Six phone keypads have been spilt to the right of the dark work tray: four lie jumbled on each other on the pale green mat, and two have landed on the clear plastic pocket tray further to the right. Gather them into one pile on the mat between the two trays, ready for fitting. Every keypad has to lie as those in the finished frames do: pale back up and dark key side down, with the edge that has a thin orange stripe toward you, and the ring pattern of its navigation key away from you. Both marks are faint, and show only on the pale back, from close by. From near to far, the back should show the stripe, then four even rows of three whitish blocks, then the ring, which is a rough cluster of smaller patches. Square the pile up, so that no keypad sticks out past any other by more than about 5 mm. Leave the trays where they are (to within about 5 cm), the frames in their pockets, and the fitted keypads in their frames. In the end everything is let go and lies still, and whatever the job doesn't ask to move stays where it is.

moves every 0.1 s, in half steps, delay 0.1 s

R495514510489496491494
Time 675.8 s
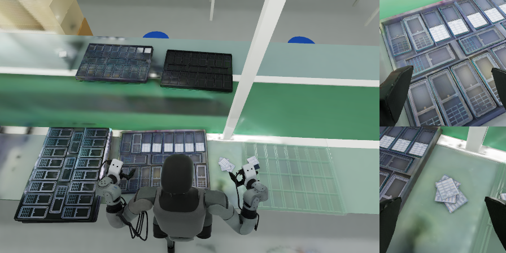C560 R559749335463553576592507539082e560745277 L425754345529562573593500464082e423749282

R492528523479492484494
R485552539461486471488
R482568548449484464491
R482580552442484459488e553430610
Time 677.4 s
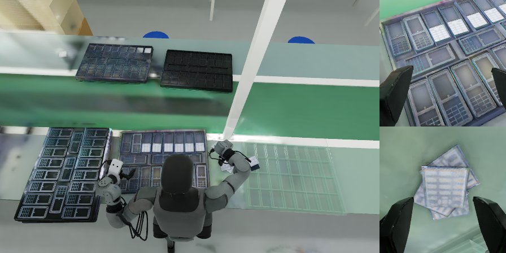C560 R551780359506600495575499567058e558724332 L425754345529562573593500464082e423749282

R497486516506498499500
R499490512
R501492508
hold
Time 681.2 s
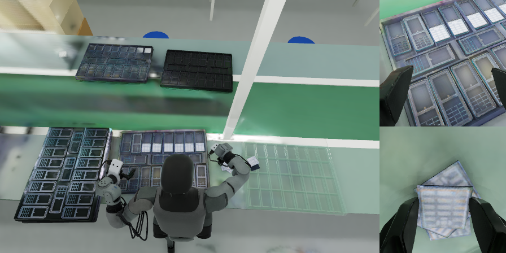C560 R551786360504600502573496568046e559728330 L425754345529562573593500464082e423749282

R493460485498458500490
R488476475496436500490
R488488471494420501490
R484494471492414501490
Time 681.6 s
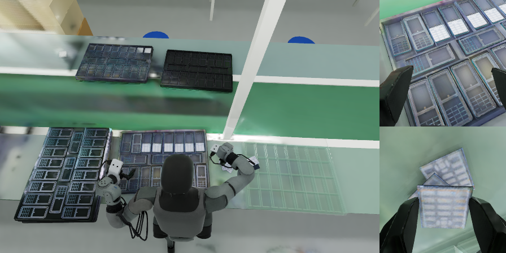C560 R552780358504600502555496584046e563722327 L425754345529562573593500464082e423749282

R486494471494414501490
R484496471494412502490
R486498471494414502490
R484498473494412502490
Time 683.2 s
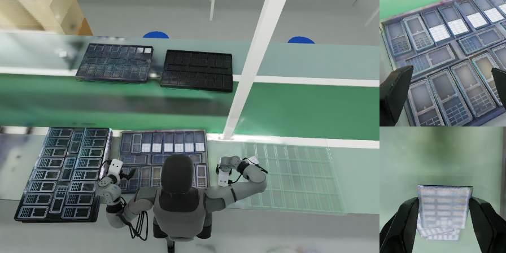C560 R549779345505600496401505515046e570711315 L425754345529562573593500464082e423749282

R493502491498476502490
R494500497498490502490
R494500499
R494500499
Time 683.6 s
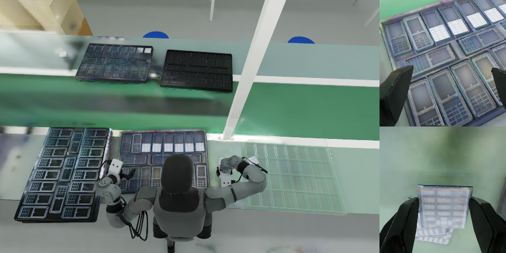C560 R549780344506600496400506500046e570711315 L425754345529562573593500464082e423749282

R494500499
R492500499
R494500499
R496500498
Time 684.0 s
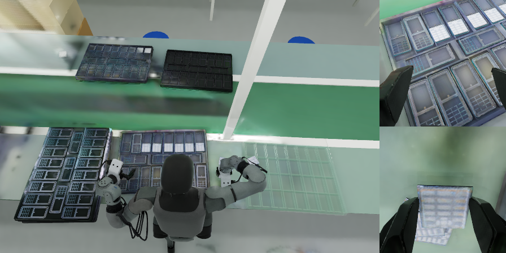C560 R549780344506600496400506499046e570711315 L425754345529562573593500464082e423749282

hold
hold
hold
R498510482
R499520464502500500490
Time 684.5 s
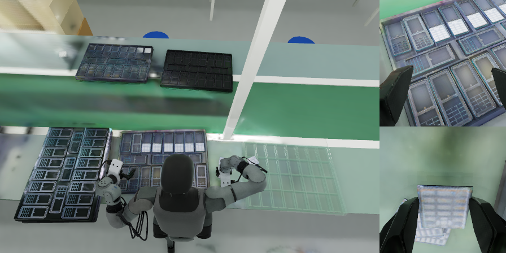C560 R548780343505600496400505500046e570712315 L425754345529562573593500464082e423749282

R499530462
R499534470
R499528484
R499520492
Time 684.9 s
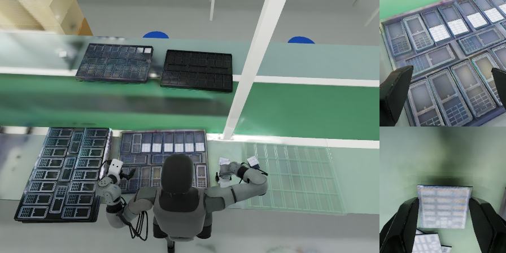C560 R548785337504600496400504501046e571713313 L425754345529562573593500464082e423749282

R500512498
R502506496
R504504496
R504502496
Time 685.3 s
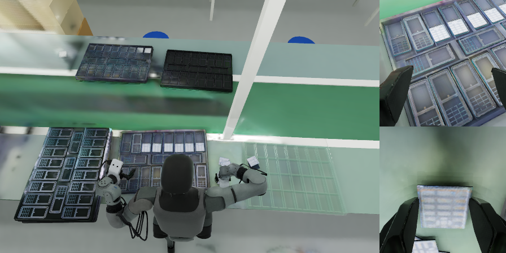C560 R547786337504600497400504500046e571714313 L425754345529562573593500464082e423749282

R504502496
R504502496
R504502496
R502502496
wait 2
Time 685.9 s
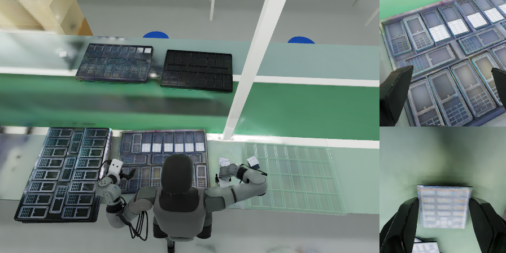C560 R548787337505600496400505500046e571714313 L425754345529562573593500464082e423749282

hold
hold
R500500500502502498514
R500500500502502498513
R500500500500500500509
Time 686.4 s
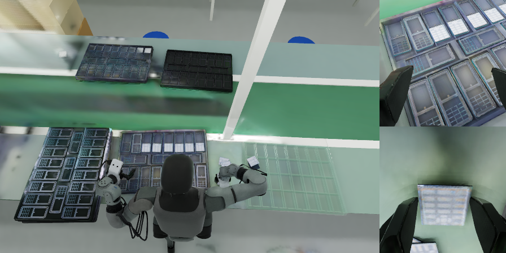C560 R547787337505600497400505500053e571714313 L425754345529562573593500464082e423749282

hold
hold
hold
R500478504
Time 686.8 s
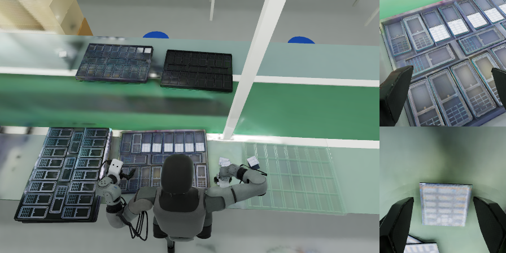C560 R548787336505600497400505500058e571714312 L425754345529562573593500464082e423749282

R501456506
R511448539512490505500
R520454571523482508500
R532474600533474509500
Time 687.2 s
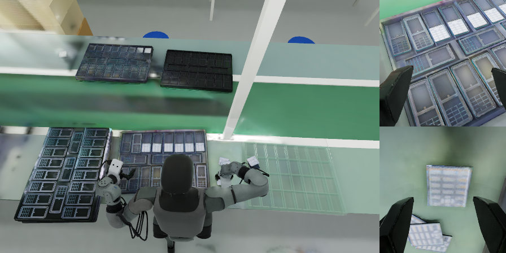C560 R549780340504600501400504498058e571710311 L425754345529562573593500464082e423749282

R542486613537474507500
R536496593531478505500
R528496572522484504500
R515496541514490501500
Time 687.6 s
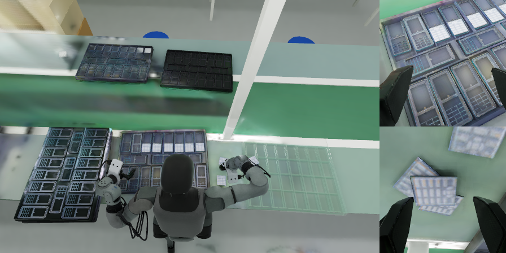C560 R554778356497598519401500484058e571710312 L425754345529562573593500464082e423749282

R508496523508496499500
R501496512
R501496510
R499496508
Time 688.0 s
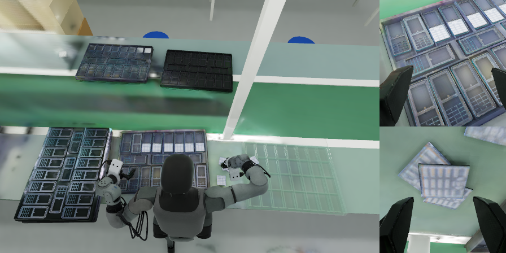C560 R556778358496598522402500481058e571711312 L425754345529562573593500464082e423749282

R499496508
R499498506
R500498504
hold
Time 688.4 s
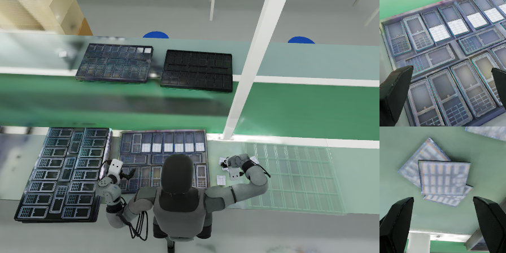C560 R556778359496597523402500481058e571711313 L425754345529562573593500464082e423749282

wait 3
R500516498500502504500
R502530496503504508500
R500536498504504506500
R500534500
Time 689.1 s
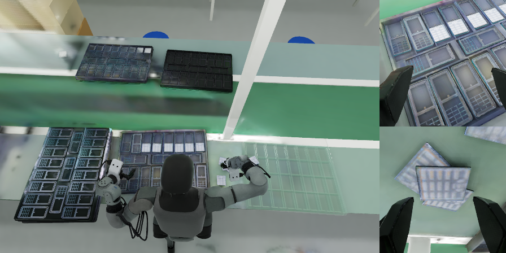C560 R556781359494597524402498483058e571712312 L425754345529562573593500464082e423749282

R498526502
R502520500
R502510500
R500506498
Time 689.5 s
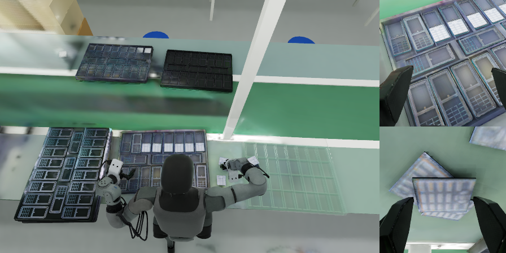C560 R556785359493596525401498483058e571715313 L425754345529562573593500464082e423749282

R500504496
R500502496
R500502496
R500502496
R500502496
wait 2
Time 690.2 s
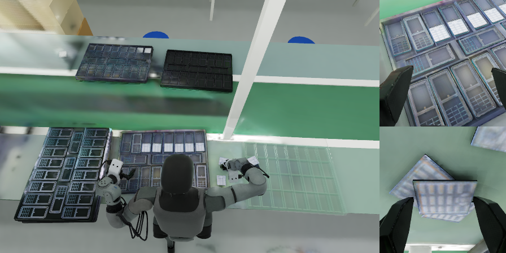C560 R556786359493597525401498483058e571715313 L425754345529562573593500464082e423749282

hold
R500502500
R500504500
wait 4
R498502500500500502483
R500502500500500502483
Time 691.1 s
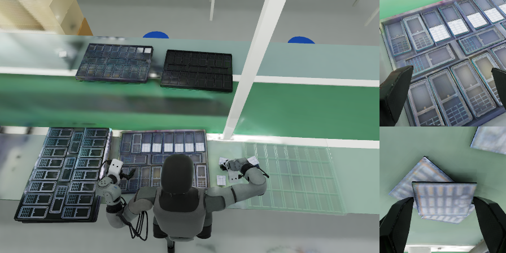C560 R556786359494597525401498483055e571715313 L425754345529562573593500464082e423749282

R496500498498500504490
R496500498498498502491
R496500498498498502491
R498500500500500500491
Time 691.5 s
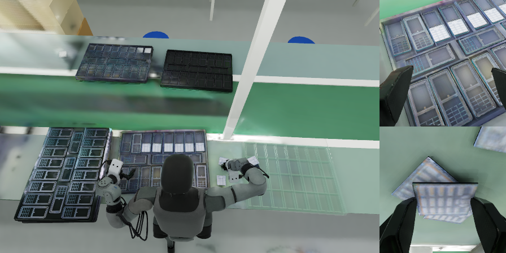C560 R556786359493597525401498484051e571715313 L425754345529562573593500464082e423749282

hold
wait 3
R500482498500504500490
R502462496500510500490
R497458486498536500490
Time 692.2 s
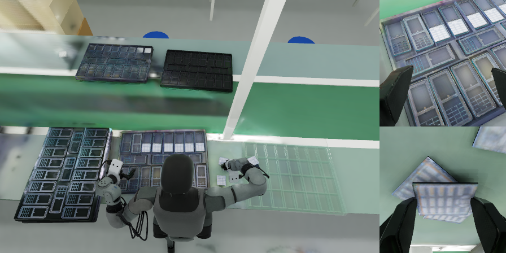C560 R556785358493597525401497484051e571714312 L425754345529562573593500464082e423749282

R496464480498558500490
R490474475498574502490
R494478474498578500490
R492482475498580500490
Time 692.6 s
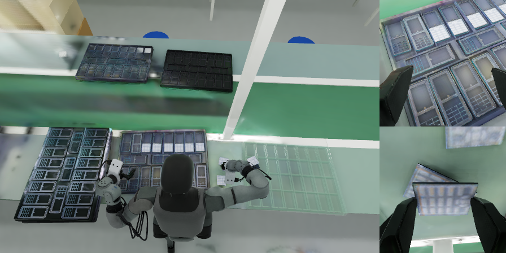C560 R556780354502597524401498517051e572711309 L425754345529562573593500464082e423749282

R494484472498580500490
R497488470498582500490
R499490470496582498490
R499494470496582498490
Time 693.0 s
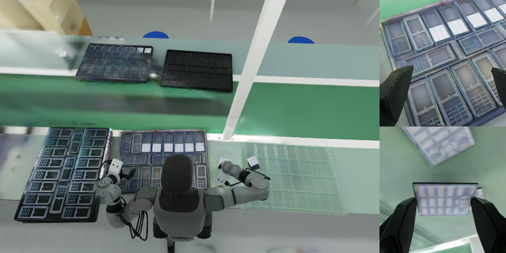C560 R554778348512598519419498559051e572712308 L425754345529562573593500464082e423749282

R497496468496580498490
R499496466496580498490
R499496468496580498490
R501498468496578498490
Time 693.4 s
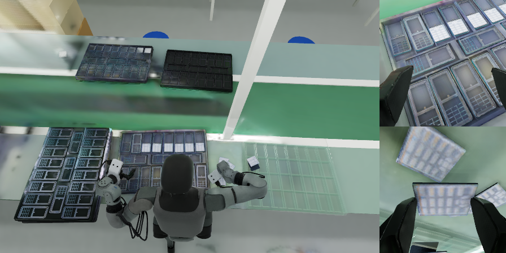C560 R552778342518598509454501589051e571718311 L425754345529562573593500464082e423749282

R501500468496576496490
R504500476500560496490
R504500480500544496490
R507498487500524498490
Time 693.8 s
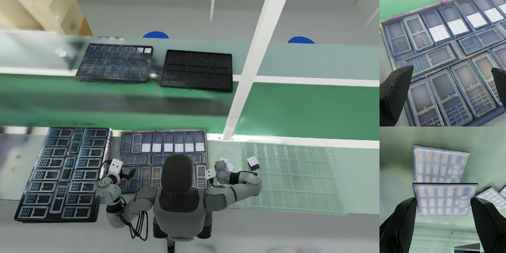C560 R551779337520598498493503600051e569725315 L425754345529562573593500464082e423749282

R501496494500510498490e499492508
R502496498e499490506
R501498494
R503500492
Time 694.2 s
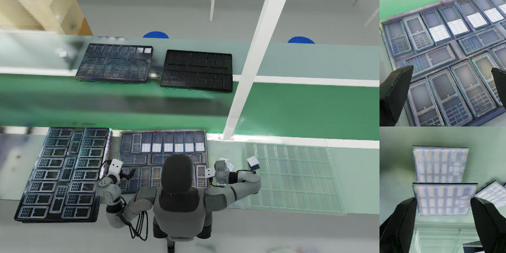C560 R551778336521598497500503600051e569725317 L425754345529562573593500464082e423749282

R504498496
hold
hold
hold
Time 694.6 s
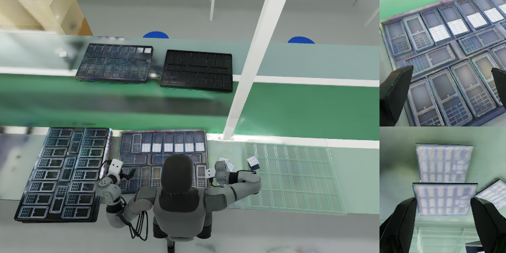C560 R551778335521598497500503600051e569725317 L425754345529562573593500464082e423749282

hold
R486512499
R472524500500502500490
R474532502
R488534499
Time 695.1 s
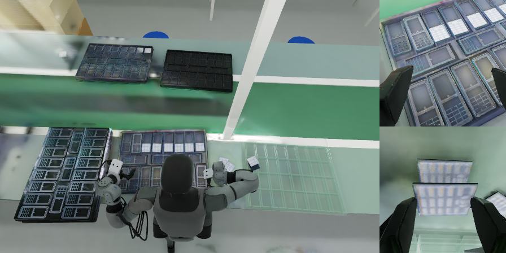C560 R548781335520598497500504600051e567727319 L425754345529562573593500464082e423749282

R498526500
R500520502e493506511
R502510504e497496508
R500506496
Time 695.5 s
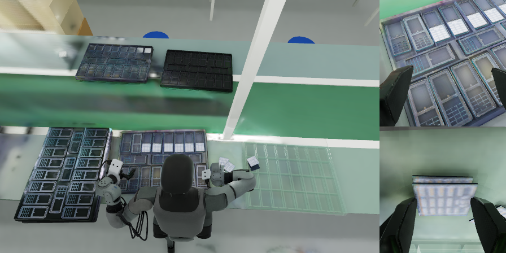C560 R547785336521598497501503600051e565731321 L425754345529562573593500464082e423749282

hold
hold
hold
R498500500500500500514
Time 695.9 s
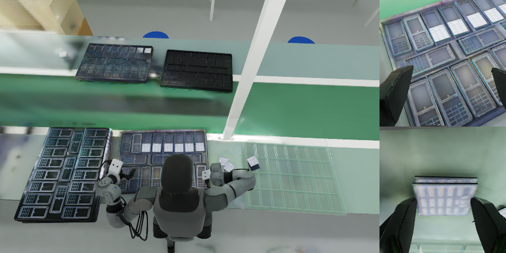C560 R547785335522598496501504600051e565730322 L425754345529562573593500464082e423749282

R498500500500500500513
R500500500500500500509
hold
hold
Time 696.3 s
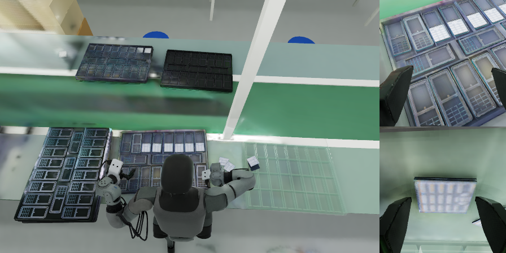C560 R547785335522598496501504600062e564730322 L425754345529562573593500464082e423749282

hold
R500478502500502500500
R498456504502504502500
R519452531505528512500
R541462555508552521500
R555478586514568529500
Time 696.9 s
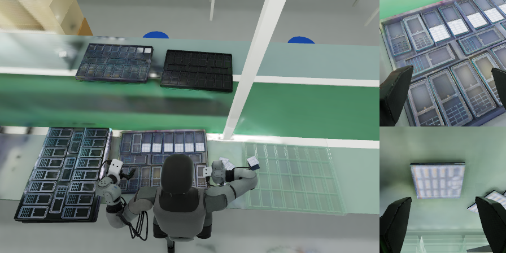C560 R549780337519598496511502599062e566727321 L425754345529562573593500464082e423749282

R555486604521572532500
R548494590518560529500e502500496
R540494571516546523500e499496506
R523496536507526513500
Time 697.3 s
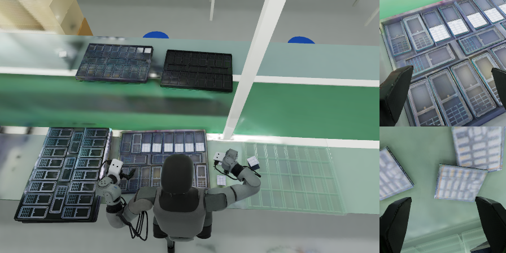C560 R557779350502600499547500588062e568727316 L425754345529562573593500464082e423749282

R512496519504512506500
R503496508
R501494508
R501496506
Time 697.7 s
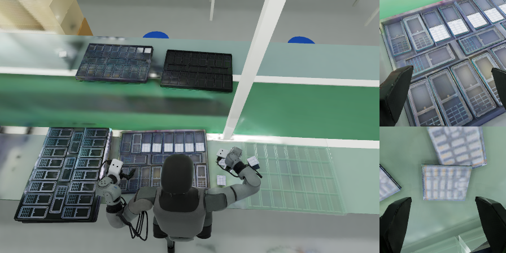C560 R559780352498600501553500585062e568727317 L425754345529562573593500464082e423749282

R501496506
R501496506
R502498504
hold
hold
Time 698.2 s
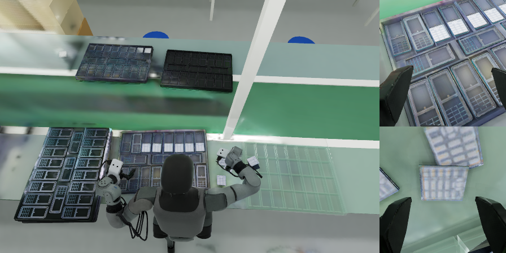C560 R559779353498600502554500584062e568727317 L425754345529562573593500464082e423749282

hold
hold
R498514500502502506500
R496530502505502512500
R498538502505502512500
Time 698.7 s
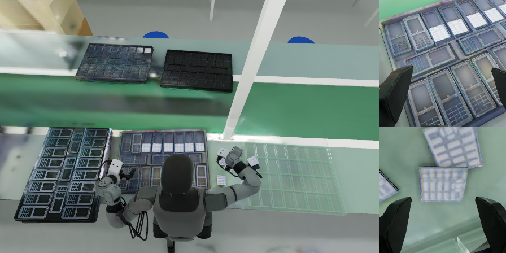C560 R559781353496600502554500584062e568728316 L425754345529562573593500464082e423749282

R499534506505500508500
R500524504
R500518502
R502510500
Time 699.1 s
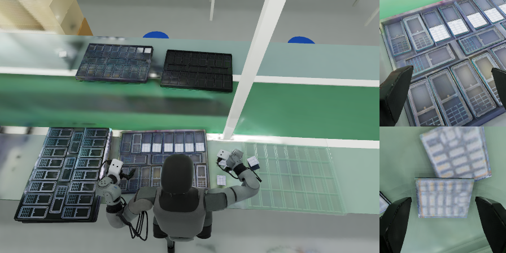C560 R559786354491600505555501584062e568731315 L425754345529562573593500464082e423749282

R502506498
R504502496
R502502496
R502502498
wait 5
R502502498
R500502498500500500478
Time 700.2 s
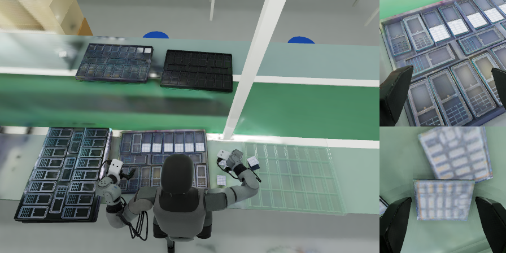C560 R559787354491600505555501584062e568732315 L425754345529562573593500464082e423749282

R500500500500500500478
R500500502502500500488
R498500502502500500491
R498498502502500500491
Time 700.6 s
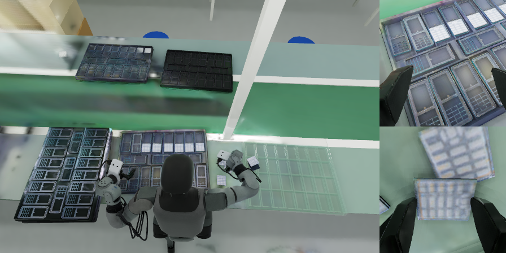C560 R559787353492600504555501584051e568732315 L425754345529562573593500464082e423749282

R498500502500500502491
R500500500
hold
hold
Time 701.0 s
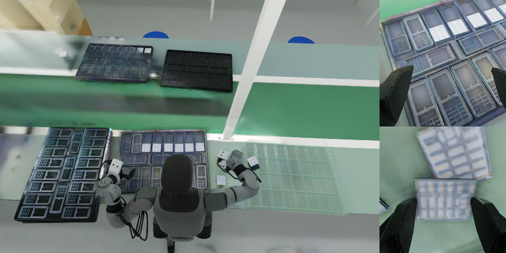C560 R559787354492600505555500584051e568732315 L425754345529562573593500464082e423749282

hold
hold
R499480494500496500490
R499460490500492498490
R487450461498468496490
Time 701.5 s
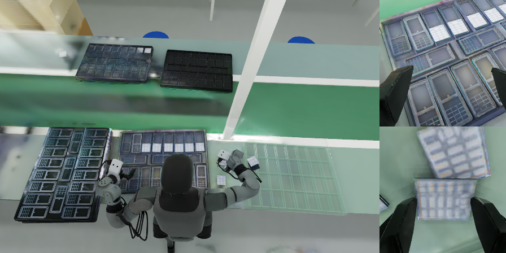C560 R560786353492600505554500584051e568730314 L425754345529562573593500464082e423749282

R474454434495444492490
R465470417495428492490
R457486415496422494490
R462498435498436496490
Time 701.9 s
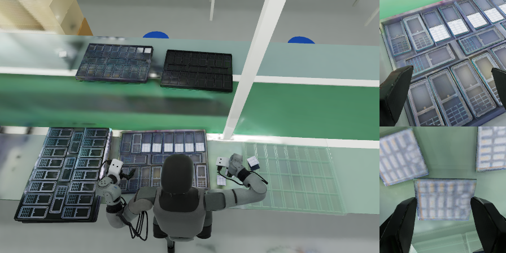C560 R558779342496600499527502596051e572722307 L425754345529562573593500464082e423749282

R472500456502450498490
R484502479502472500490
R493504489500488500490
R496504496
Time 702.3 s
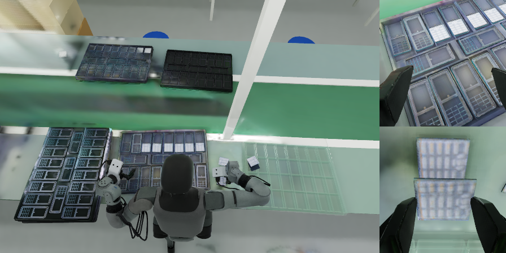C560 R555778335497600499501501600051e573717303 L425754345529562573593500464082e423749282

R500504496
R500504496
R502504496
R502502496
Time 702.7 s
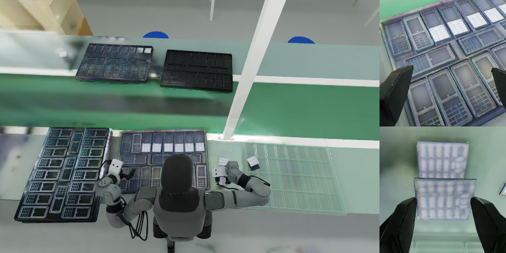C560 R554778335497600499500501600051e573717303 L425754345529562573593500464082e423749282

hold
hold
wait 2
R484510499
R466520501498500502490
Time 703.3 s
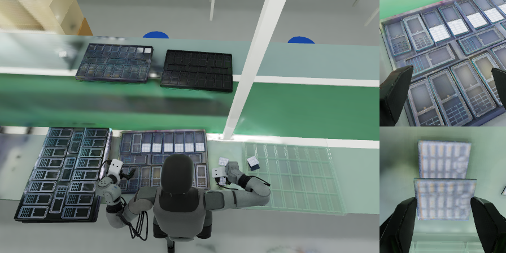C560 R554779335497600499500501600051e573718304 L425754345529562573593500464082e423749282

R462530501
R474534498
R490528497
R498520498
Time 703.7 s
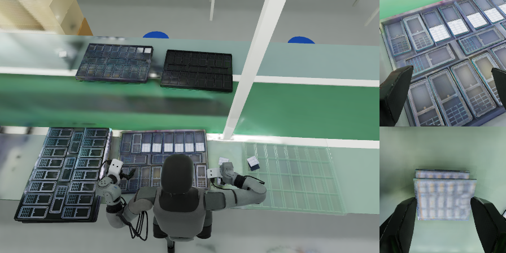C560 R548784336495600499499501600051e572725307 L425754345529562573593500464082e423749282

R504510500
R500506500
hold
hold
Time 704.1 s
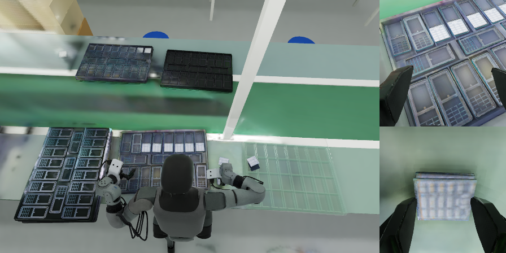C560 R548785335497600498500502600051e572726307 L425754345529562573593500464082e423749282

hold
hold
R498500500500500502514
R498500500500500502513
R498500500500500502509
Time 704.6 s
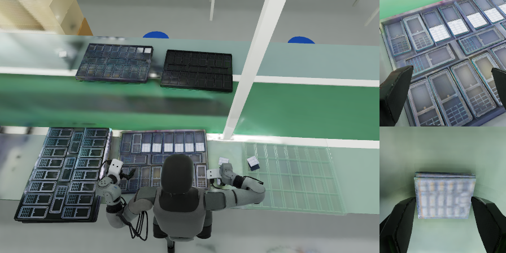C560 R548786335496600498500502600058e572726307 L425754345529562573593500464082e423749282

hold
hold
hold
R500478502498498500500
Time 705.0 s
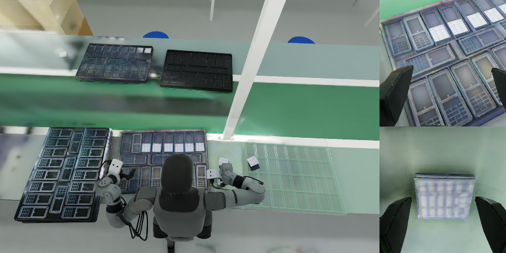C560 R548786335496600498500502600062e572726307 L425754345529562573593500464082e423749282

R500456502498496500500
R502452522498468500500
R503462540498440500500
R508482553498422500500
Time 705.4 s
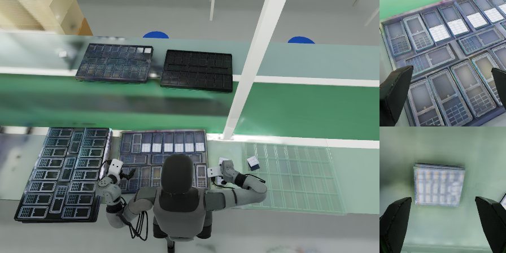C560 R549779338496600498490502599062e572722308 L425754345529562573593500464082e423749282

R514496553498416498500
R514506551496416498500
R514506553496414496500
R516508553496414496500
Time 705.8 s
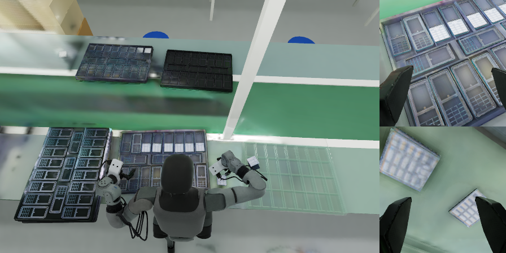C560 R550778350496600496444501583062e571721312 L425754345529562573593500464082e423749282

R520510552496414496500
R522510548496418496500
R522510548496420496500
R521508534496436496500
